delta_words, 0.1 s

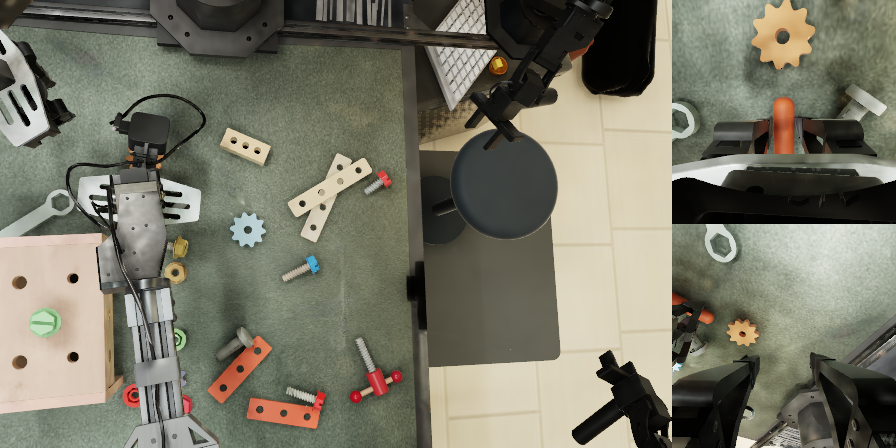R -205 727 239, 23 97 8, -51 5 86, 43. L -116 847 124, -10 99 14, 99 11 -5, 19. Camera 860, 21 97 12, 98 -21 0

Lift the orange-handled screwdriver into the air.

R right 0 tipaway 0 close 1 L right 2 up 21 near 1 tipaway 0 close 19
